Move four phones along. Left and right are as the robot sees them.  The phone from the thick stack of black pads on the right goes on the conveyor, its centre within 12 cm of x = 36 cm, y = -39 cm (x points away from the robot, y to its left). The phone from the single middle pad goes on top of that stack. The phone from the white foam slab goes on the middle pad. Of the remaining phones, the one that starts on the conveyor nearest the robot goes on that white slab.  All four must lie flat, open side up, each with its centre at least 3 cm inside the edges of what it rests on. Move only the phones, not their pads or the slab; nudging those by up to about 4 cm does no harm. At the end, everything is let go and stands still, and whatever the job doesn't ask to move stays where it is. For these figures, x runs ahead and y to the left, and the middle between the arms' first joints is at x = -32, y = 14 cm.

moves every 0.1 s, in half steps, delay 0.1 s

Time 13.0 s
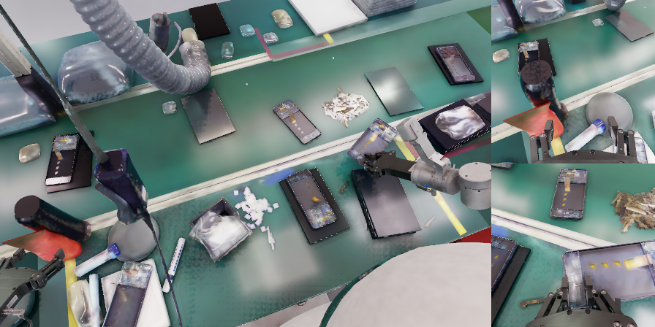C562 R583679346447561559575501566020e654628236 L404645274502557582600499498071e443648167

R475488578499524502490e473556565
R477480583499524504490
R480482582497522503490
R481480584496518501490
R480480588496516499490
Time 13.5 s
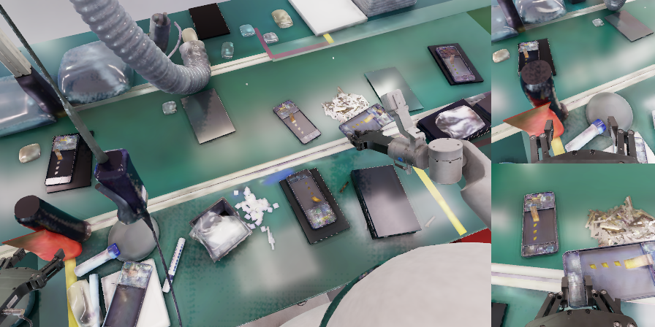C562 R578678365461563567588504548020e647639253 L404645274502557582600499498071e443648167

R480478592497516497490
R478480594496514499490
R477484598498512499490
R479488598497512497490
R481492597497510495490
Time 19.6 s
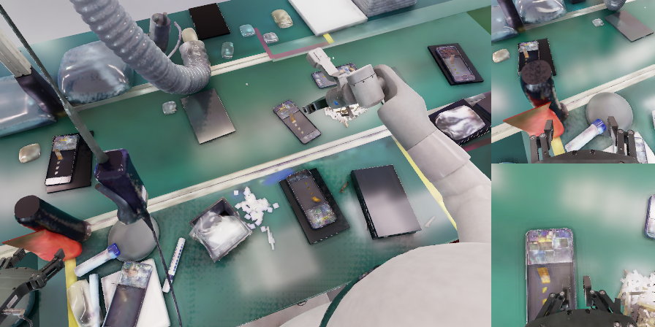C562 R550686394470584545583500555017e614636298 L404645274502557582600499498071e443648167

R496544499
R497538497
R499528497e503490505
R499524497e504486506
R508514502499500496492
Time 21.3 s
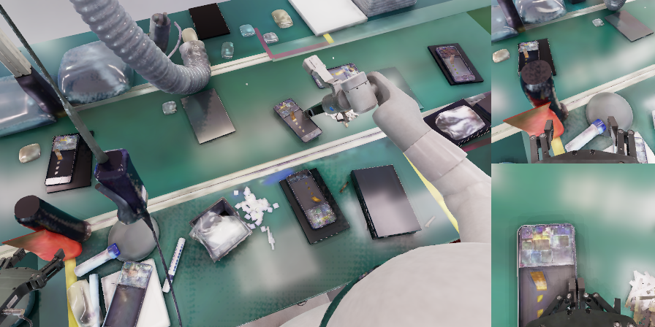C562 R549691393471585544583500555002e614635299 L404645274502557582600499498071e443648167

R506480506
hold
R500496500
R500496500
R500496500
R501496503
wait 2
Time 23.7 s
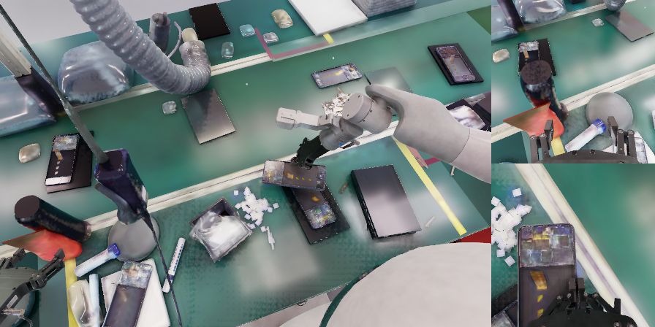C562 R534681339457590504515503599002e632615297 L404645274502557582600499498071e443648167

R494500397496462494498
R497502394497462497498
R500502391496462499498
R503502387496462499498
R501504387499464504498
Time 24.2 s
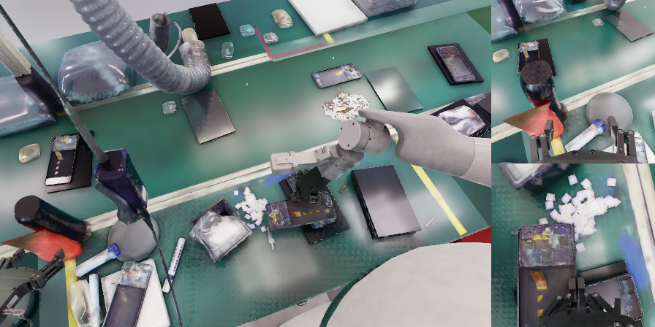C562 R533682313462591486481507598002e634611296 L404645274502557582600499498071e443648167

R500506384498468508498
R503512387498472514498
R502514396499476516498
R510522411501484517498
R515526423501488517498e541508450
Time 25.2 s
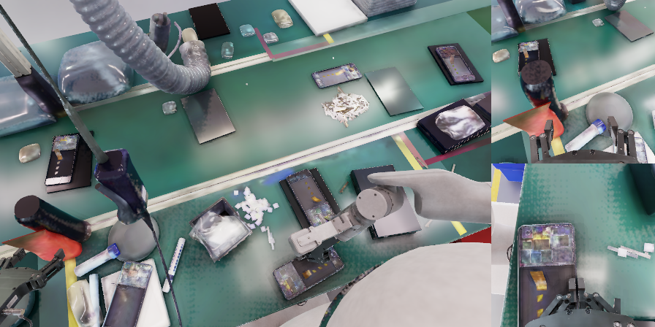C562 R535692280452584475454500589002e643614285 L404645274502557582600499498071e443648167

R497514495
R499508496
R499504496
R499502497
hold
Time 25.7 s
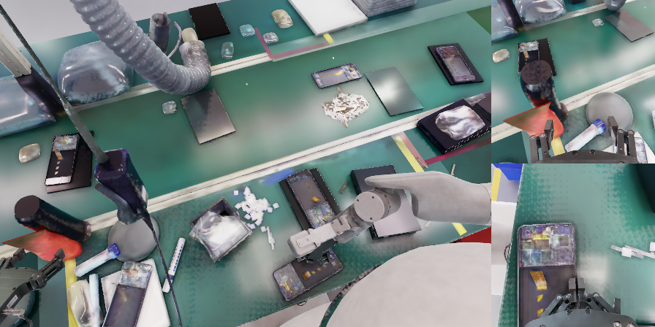C562 R535695280452584475454500589002e643615285 L404645274502557582600499498071e443648167

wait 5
R498500499500500500515
R500500500500500500515
R500500500500502500512
hold
hold
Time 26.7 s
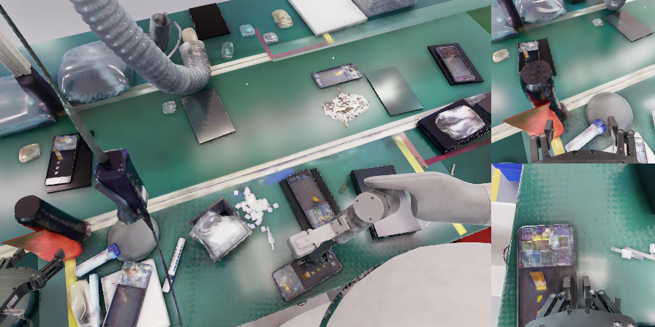C562 R534695279452584475454500589016e643615285 L404645274502557582600499498071e443648167

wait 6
R500488500
R500476500
R499458502
R499446502
R492462537506498489528
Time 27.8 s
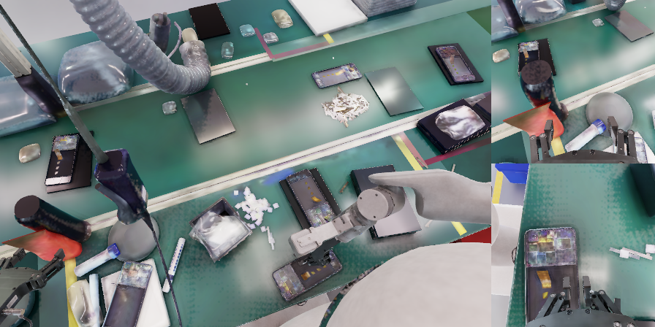C562 R535689279452584475454501589016e643614286 L404645274502557582600499498071e443648167

R485484571509496478528
R481490605515500473519
R488490622516502471500
R495490627516504471500e431492557
R498490623517506472500e433480552
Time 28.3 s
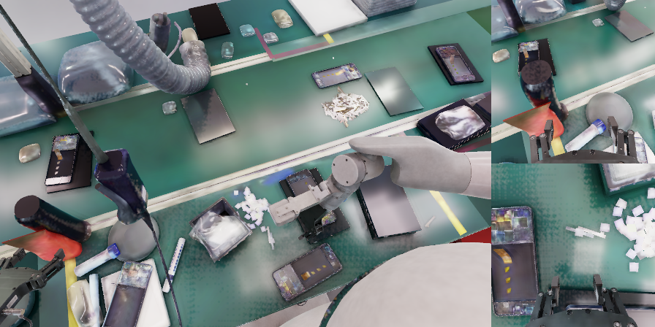C562 R534685300472594482455503589043e631613297 L404645274502557582600499498071e443648167

R500492611517506474500
R505492607517504474500
R508494597514504475500
R509496589514504477500
R508500572513504479500e446450524
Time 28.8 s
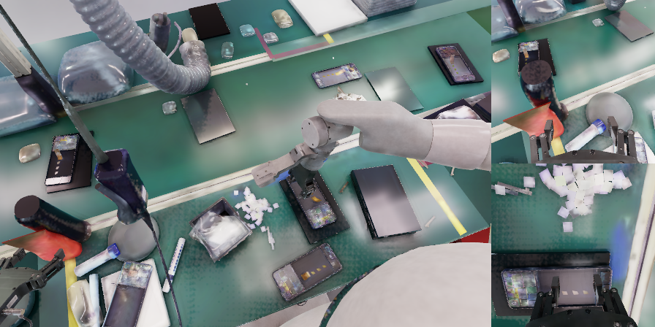C562 R536684326494600496460502591043e616606307 L404645274502557582600499498071e443648167

R506502559512502483500e450450519
R505498537508500490500
R499498515
hold
hold
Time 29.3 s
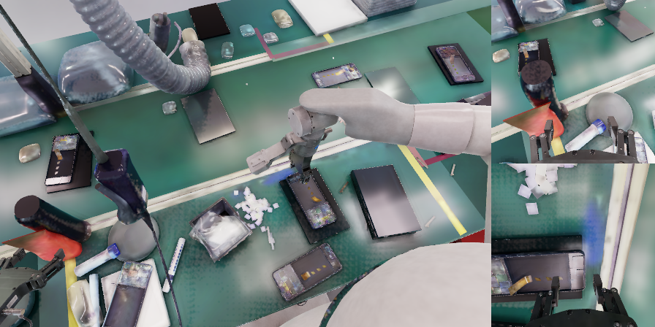C562 R537685336504600502461500592043e609600311 L404645274502557582600499498071e443648167

hold
R491518501
R484536503501496498500
R490540499
R498534499e486498504
R502528501e491490501
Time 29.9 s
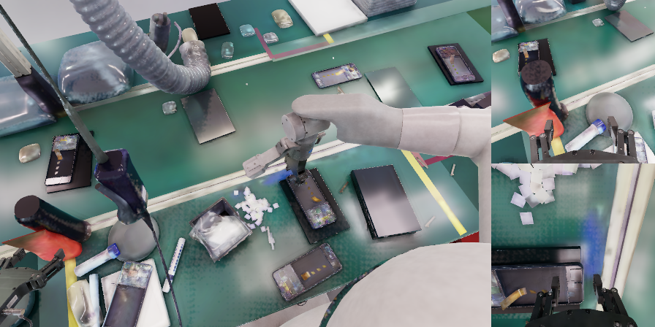C562 R535690336504600502460500592043e606602311 L404645274502557582600499498071e443648167

R503522503
R501512503500500500460
R500506500500500500460
R499504504502500501467
R499502502502500501477
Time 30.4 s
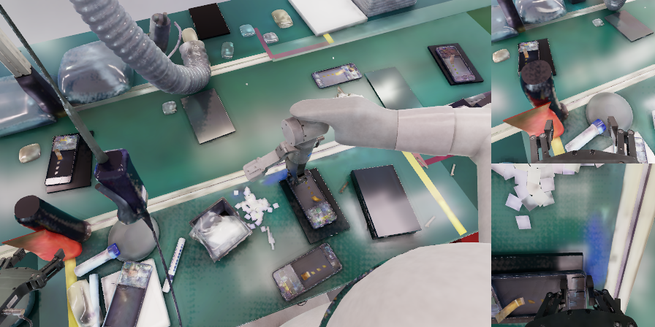C562 R535694336504600501460501592023e605601312 L404645274502557582600499498071e443648167

R499502502502500501477
R499502502502500501477
R499490502
R499478502
R501456504e501460498
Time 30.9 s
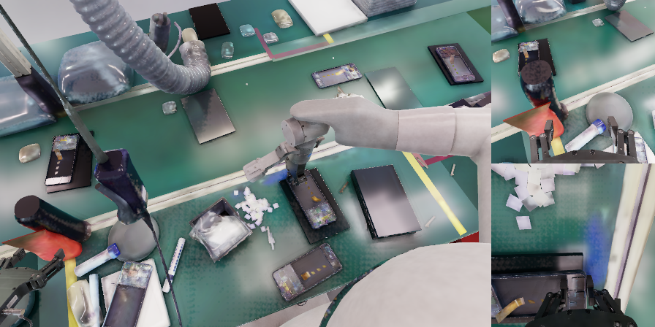C562 R535693335504600502460500592023e605600312 L404645274502557582600499498071e443648167

R501440504e501448498
R499458508
R499484504
R502500501500500500481
R502498501500500500481
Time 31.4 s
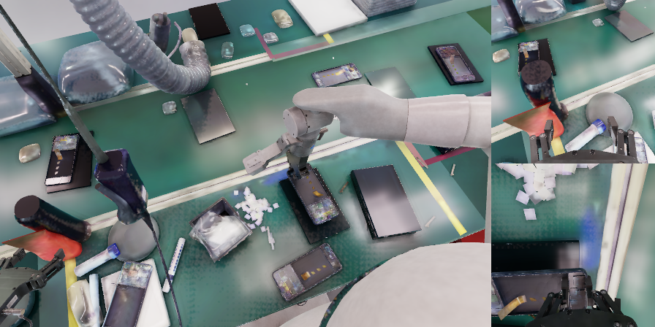C562 R535685336504600502460500592020e606594311 L404645274502557582600499498071e443648167

R502498501500500500481
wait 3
R541490503499502497490
R582480506497504495490
R601474512497508495490
R598474509499508496490
R597476506499506496490e564466464
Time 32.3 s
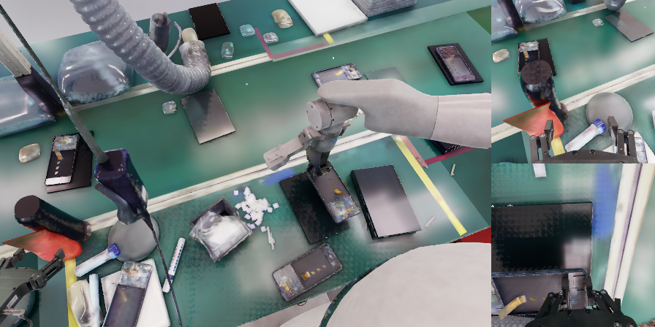C562 R551681337507600500463503593020e616590307 L404645274502557582600499498071e443648167

R596480504499506497490e561466461
R593482505501508498490
R592484502501508498490
R585492498502506501490
R581498497503506503490
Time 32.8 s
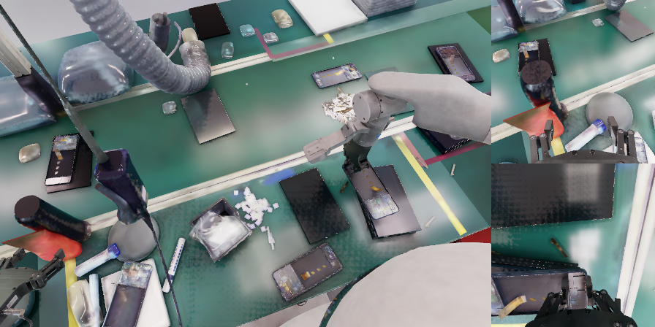C562 R574677337509600499468504595020e632586297 L404645274502557582600499498071e443648167

R570508491504506508490
R562514491503506509490
R535530495503504505490e529516469
R511542499
R501538498
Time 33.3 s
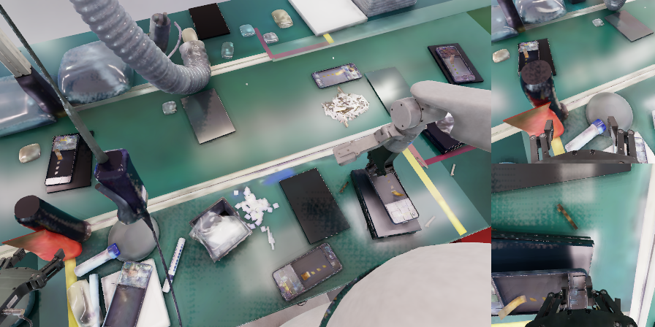C562 R588681336504600501472500596020e644590286 L404645274502557582600499498071e443648167

R501532498
R500520500
R501514498
R502508501
R502504501
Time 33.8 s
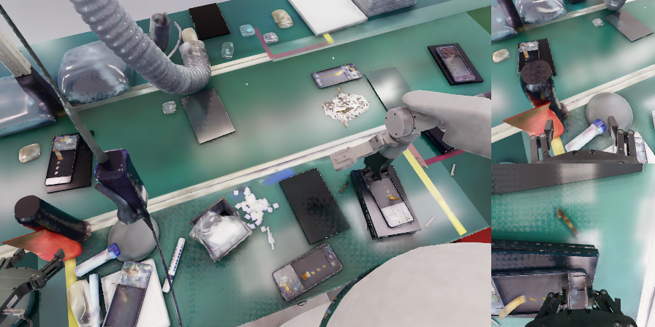C562 R588687336504600501472500596020e643591287 L404645274502557582600499498071e443648167

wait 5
R500502500500500500520
R500502500500500500520
R500502500500500500517
hold
hold
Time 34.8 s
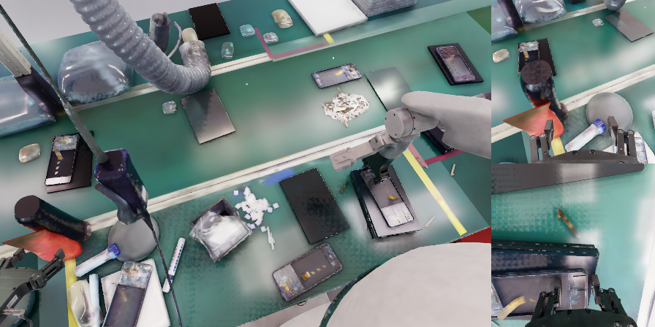C562 R588687336505600501472500596038e643591287 L404645274502557582600499498071e443648167

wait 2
R500488500
R500476500
R510450508
R520430511
R545422523
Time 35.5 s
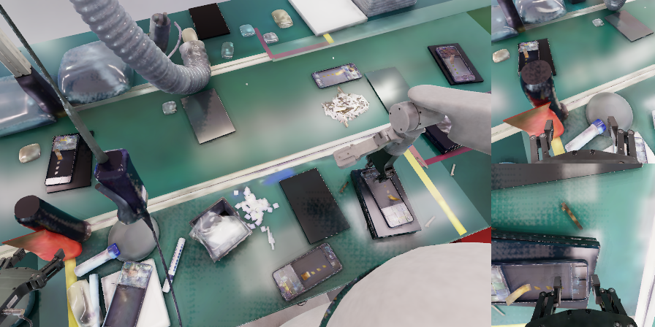C562 R590681335505600500471502596038e644590285 L404645274502557582600499498071e443648167

R567424532
R548454526
R516480516
R501496504
hold
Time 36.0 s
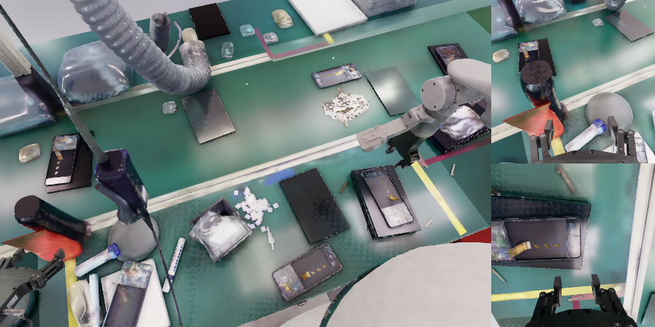C562 R599670339505600501471500596038e648588279 L404645274502557582600499498071e444648167

hold
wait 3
L514524490500502500460
L527548481502504501460
L543576470502506501460
L552588462502508501477e580500442
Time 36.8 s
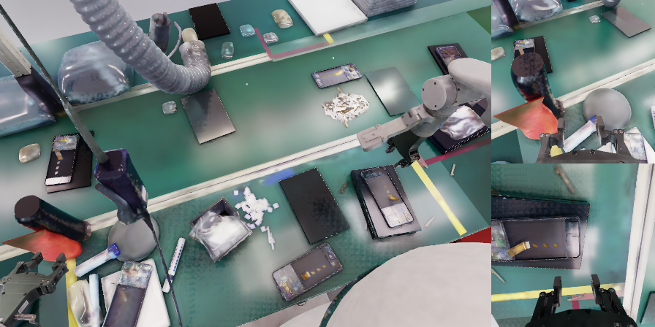C562 R599670340505600501471500596038e648588279 L407651271503556583600500496035e450650164

L557594460501508498489e579488437
L556594457497508497500
L552584462499506497500
L547576465498506499500
L541566471498506499500
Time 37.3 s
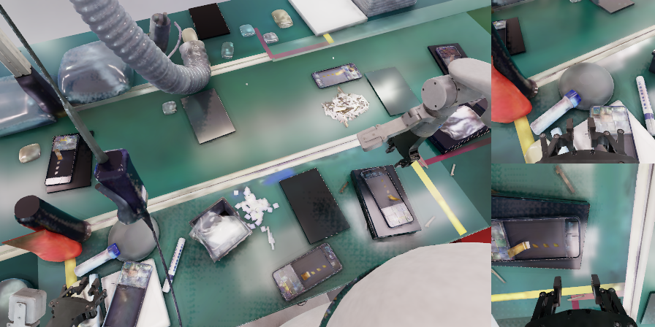C562 R599670340504600501472500596038e648588279 L420672262509555583599501489019e468650153

L533556477e533480475
L518534485e516484482
L509514492
L501502498
hold
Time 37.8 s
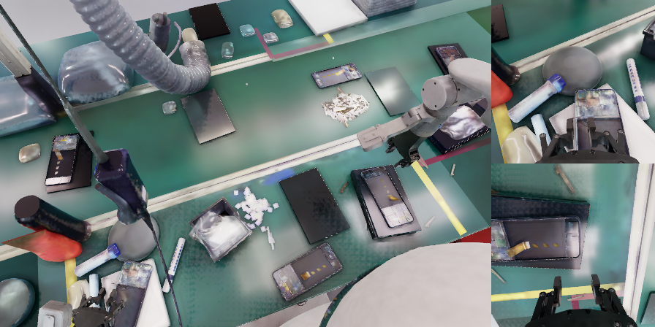C562 R599670340504600501472500596038e648588279 L425680259511555583599500487019e474648149

hold
L495522496501502498500
L488542492
L489542494
L496534501
L499524502
L499518502e492494498
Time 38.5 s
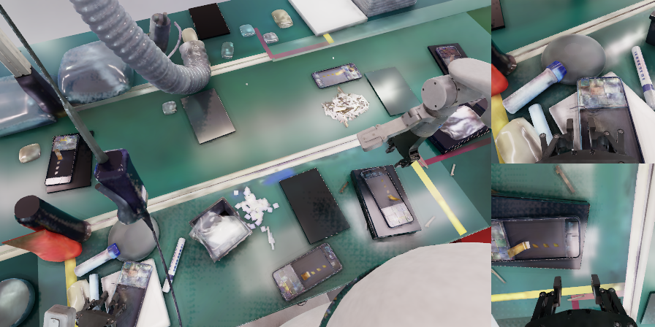C562 R599670340504600501472500596038e648588279 L424689257512555582599500486019e474648150

L499510502502500501492e493492496
L501510498500502500492
L499508497500500500484
L497506497497500501488
L497504497497500501495
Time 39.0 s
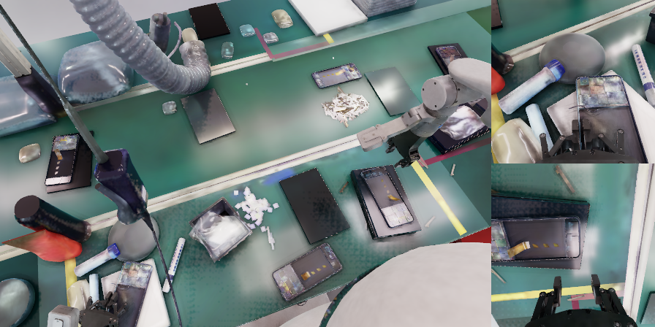C562 R599670340504600501472500596038e648588279 L424690258512554583599500485004e473648150

L499504497
L499504497
L499504497
L499492497
L499480497
L500456500
L501436504
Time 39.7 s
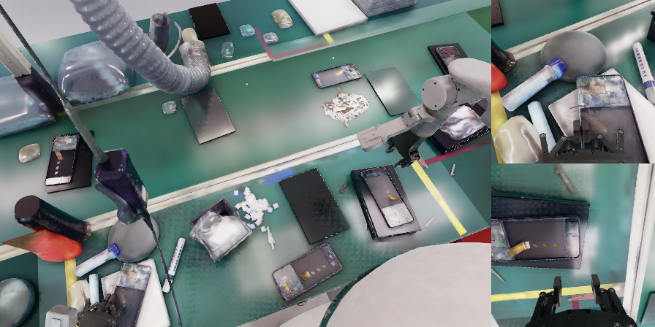C562 R599670340504600501472500596038e648588279 L423688257512556582599500486003e472647149

L501454504
L501480504
L501494503
L501494503
L501494503
L501496503
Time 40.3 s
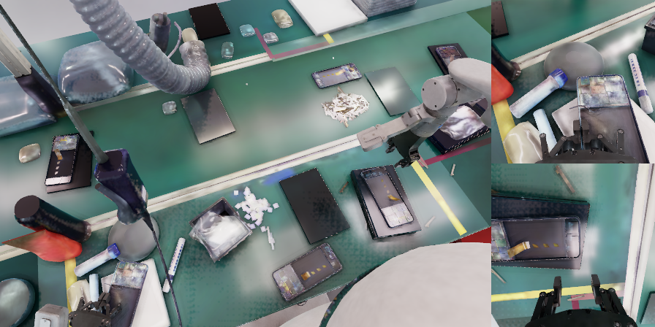C562 R599670340504600501472500596038e648588279 L423682257512556582599500486003e472646148

L501496503
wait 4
L498458493503500497499
L498418487506502494499
L495404482508502494499
L500406481508504494499
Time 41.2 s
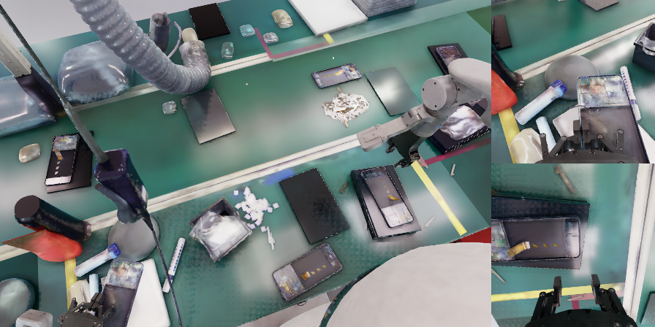C562 R599670340504600501472500596038e648588279 L424671256515552584599497484003e471644147

L511410478511506493499e487458475
L519412479511508493499e491450470
L540430481509512492499
L556434489511516491499
L574448499514518490499e513470481
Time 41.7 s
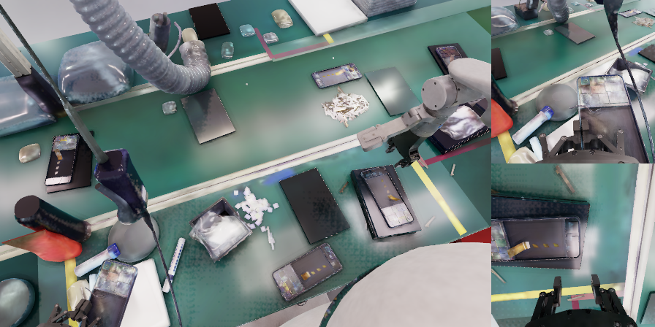C562 R599670340504600501472500596038e648588279 L431648252526541587596492475003e470637143

L586460507514520490499e511462478
L603482512511526487499
L613492520513532487499
L618502526513534485499e480484496
L619508528513536485499e460478500
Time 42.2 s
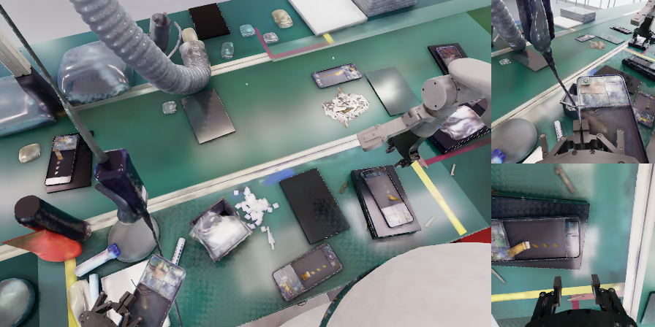C562 R599670340504600501472500596038e648588279 L455641256550526583587488452003e471634141

L624518526509540484499
L624518528509542484499
L622516531510540489499
L620516531507540492499e399502551
L618514532506536496499e392502566
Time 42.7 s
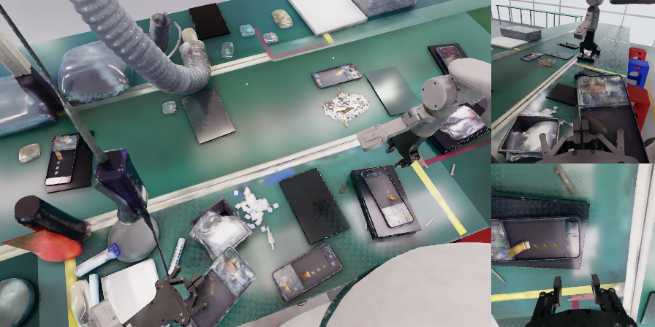C562 R599670340504600501472500596038e648588279 L485644263577512563564485425003e456634147

L615520533504532501499
L606524543504524508499
L598526549504520514499
L582532558501512521499
L569534565502504526499
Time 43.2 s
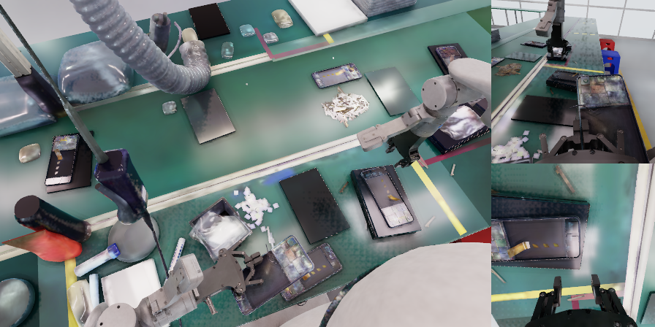C562 R599670340504600501472500596038e648588279 L512651274588516545547490412003e436640168

L565534572502496526499
L566534574502490526499
L564536575501484523499
L561538572498482518499
L557542571496478513499
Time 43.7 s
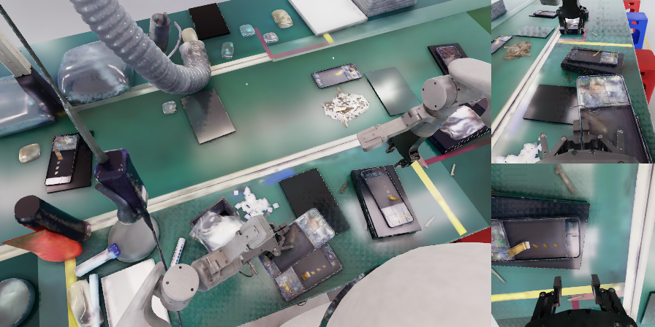C562 R599670340504600501472500596038e648588279 L526663293576537553556501417003e440657190

L554544574494474513499
L551542571491474510499
L549538569489472507499
L540540565490472505499
L538540563489474503499
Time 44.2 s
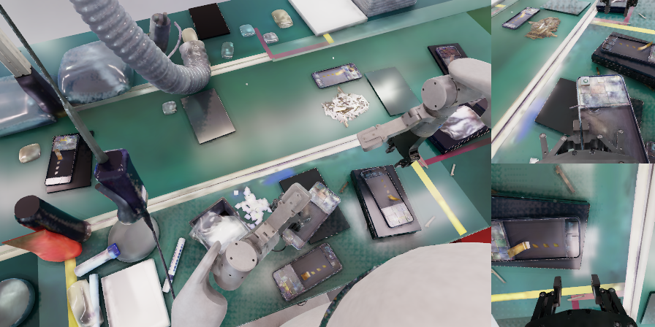C562 R599670340504600501472500596038e648588279 L537674311557549566575503434002e459669205

L527544553489478503499
L526544544489480501499
L514550521494488500499
L511550504
L501544498
